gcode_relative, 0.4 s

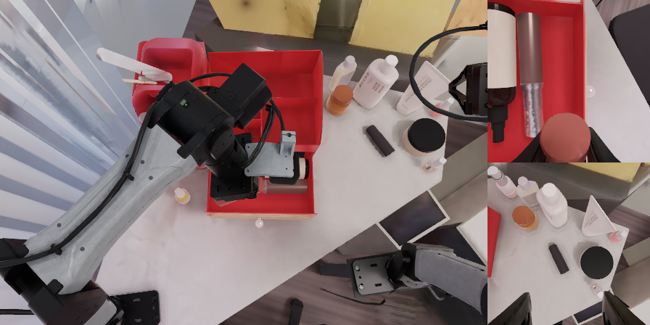R 269 -355 321, 50 -2 -87, -1 -100 2, 49. L 184 -7 210, -24 -33 -91, -97 15 20, 25. Camera 57 23 798, 28 -4 -96, -14 -99 0

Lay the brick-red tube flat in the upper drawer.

T1 G91 G1 X0.0 Y0.0 Z0.0 A0.0 B0.0 C0.0 S48.2
T2 G91 G1 X-1.1 Y-2.2 Z-25.4 A5.2 B-0.8 C-1.1 S22.7
